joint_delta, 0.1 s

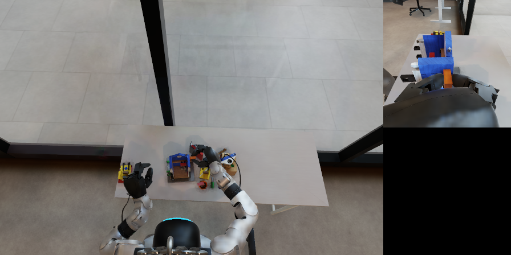R joints -50 -43 53 13 40 27 -11, 375 -52 124, -1 89 -46, 100 1 1, 10, tips -19 81 126, -19 96 121, -51 43 53. L joints -7 35 -33 -38 17 49 59, 304 127 218, 85 -44 -30, 47 34 82, 15, tips 19 70 124, 14 86 122, 47 33 51. Camera 31 -30 1110, 45 -1 -89, 0 -100 2

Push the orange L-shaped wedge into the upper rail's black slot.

R503506506508495496502490t500500500i500501500 L500500500500500500500506t500500500i500500500
